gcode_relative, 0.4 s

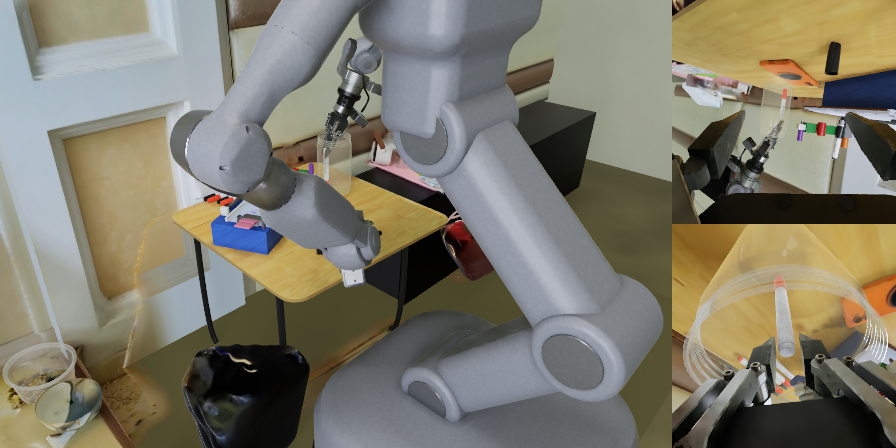R 527 -211 129, 17 36 -92, -90 44 0, 24. L 212 47 95, 69 -59 -42, 60 79 -13, 88. Camera -568 827 713, 62 -62 -48, -70 -71 0

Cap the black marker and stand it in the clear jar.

T1 G91 G1 X-0.1 Y-0.2 Z36.4 A0.0 B0.0 C0.0 S24.6
T2 G91 G1 X0.0 Y0.0 Z0.0 A0.0 B0.0 C0.0 S87.9
